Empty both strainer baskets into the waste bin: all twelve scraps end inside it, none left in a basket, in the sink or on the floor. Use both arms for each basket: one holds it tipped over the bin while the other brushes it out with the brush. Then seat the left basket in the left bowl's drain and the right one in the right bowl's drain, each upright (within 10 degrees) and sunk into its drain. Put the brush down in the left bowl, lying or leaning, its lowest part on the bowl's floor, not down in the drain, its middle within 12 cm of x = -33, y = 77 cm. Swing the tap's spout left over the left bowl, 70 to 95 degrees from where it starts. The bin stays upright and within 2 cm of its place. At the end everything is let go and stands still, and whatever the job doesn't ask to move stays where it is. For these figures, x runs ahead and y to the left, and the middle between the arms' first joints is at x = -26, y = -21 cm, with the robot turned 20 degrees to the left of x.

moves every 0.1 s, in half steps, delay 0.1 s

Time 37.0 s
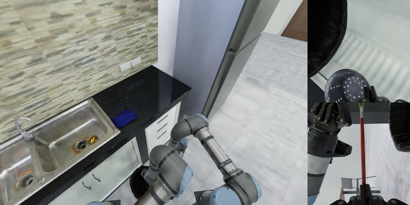C547 R524820335455500411501600500005 L463808336420539545445423469006

R517482502 L497492501491500486495
R520476504 L496488500490500481495
R527470505 L495484502487500477495
R527468505 L495482502485500476495
R522476505 L495486502488500480495
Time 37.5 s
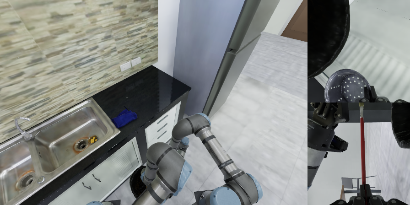C547 R527817335455500411501600500005 L463807336424549543438427473006

R514484503 L497490501491500486495
R508490502 L498496499495498493495
R504494500
R502496501
hold
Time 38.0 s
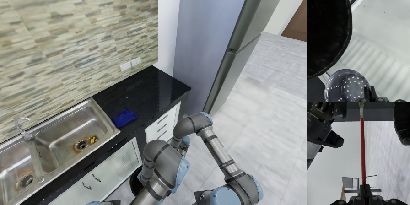C547 R529814336455500411501600500005 L462805336427555541433430476006

hold
hold
hold
hold
hold
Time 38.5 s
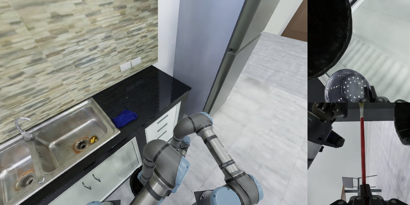C547 R529814336455500411501600500005 L462805336427556540433430475006

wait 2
L500496504
L502482513
L504460522498498499495
L507432538496496498495
L505402550495494497495
L501374562493492496495
L495346570491490495495
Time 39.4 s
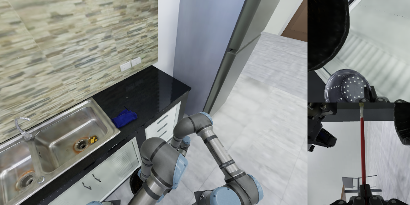C547 R529814336455500411501600500005 L463798340427556538433430475006

L484322573492488494495
L470300570490488493495
L453282563490486493495
L437270551489486492495
L421262535489486492495
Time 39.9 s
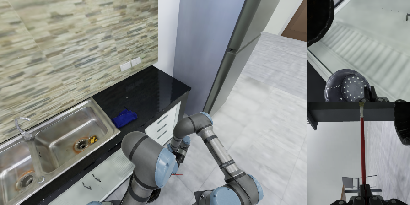C547 R529814336455500411501600500005 L461771351427560531432431474006

L407260514489486490495
L395264494489486490495
L388272473491486491495
L384286450491488491495
L382302431491488491495
